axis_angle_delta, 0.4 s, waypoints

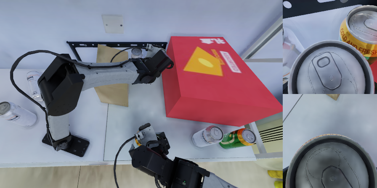R 100 -16 123, 46 45 -77, 73 -68 3, 91. L 453 73 137, 78 15 -60, 17 -99 -3, 67. Camera 7 0 693, 44 9 -89, 32 -95 6

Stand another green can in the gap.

right position: 0.0 0.5 0.9; rotation: 0.95 0.07 0.32 3.0; gripper: 4.8
left position: -0.5 1.2 -3.7; rotation: 0.80 0.56 0.19 4.7; gripper: 2.5
